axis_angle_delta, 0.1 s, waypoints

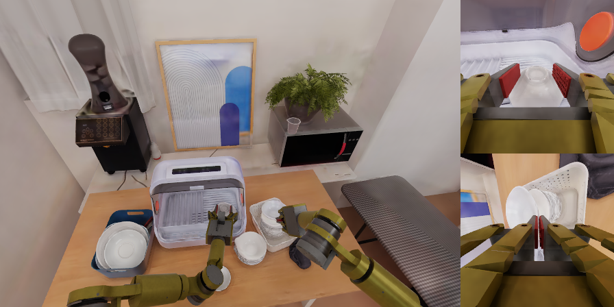R 516 -188 164, 54 11 -84, -82 -17 -55, 2. L 618 26 89, 92 -6 -38, -7 -100 0, 54. Base. Camera 58 0 887, 76 0 -65, 0 -100 0

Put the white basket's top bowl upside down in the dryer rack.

right position: -0.3 0.2 0.3; rotation: 0.90 0.09 -0.42 3.2; gripper: 0.0
left position: -0.1 -0.5 1.0; rotation: -0.65 0.45 -0.61 0.7; gripper: 5.4
base: 0.0 0.0 0.1
